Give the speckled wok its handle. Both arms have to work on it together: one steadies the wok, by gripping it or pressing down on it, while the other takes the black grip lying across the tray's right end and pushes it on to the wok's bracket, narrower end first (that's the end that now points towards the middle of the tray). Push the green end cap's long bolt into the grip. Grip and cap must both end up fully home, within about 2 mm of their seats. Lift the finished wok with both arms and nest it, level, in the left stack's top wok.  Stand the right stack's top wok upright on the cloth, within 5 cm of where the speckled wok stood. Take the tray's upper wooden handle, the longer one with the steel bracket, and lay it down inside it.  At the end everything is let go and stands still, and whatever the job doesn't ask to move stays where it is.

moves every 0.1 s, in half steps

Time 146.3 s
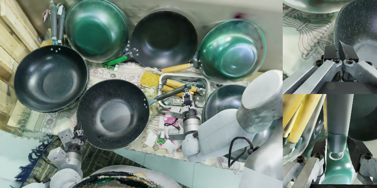C567 R554700347507532595465412532029e579590288 L435714311490555583591471530006e367645206

R484506493
R482508493
R482506493
R482506493e487500507
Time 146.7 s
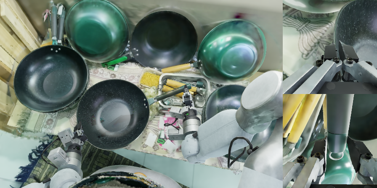C567 R554700347507531595465412532029e579591288 L435714311490555583591471530006e367645206

R482506493e485500505
R482506493
R482504493
R482504493
R482506491
R482506491
R491504496
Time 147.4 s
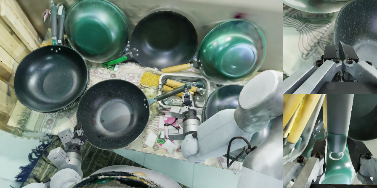C567 R554700347507531595465412532029e578590288 L435714311490555583591471530006e367645206

R498500500
R498500500498496502514
R498500498500498502514
R497502496500500500511
